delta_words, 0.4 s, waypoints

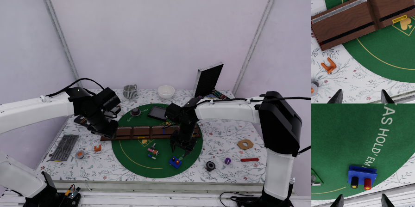R 102 592 354, -16 97 -20, 86 4 -51, 48. L -201 514 397, 9 97 22, 95 -1 -32, 48. Camera 655, 0 65 76, 100 0 0

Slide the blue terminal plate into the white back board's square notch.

R right 3 down 1 near 10 tipnear 2 tipright 1 close 1 L left 67 up 26 away 9 tipaway 1 tipright 1 open 1
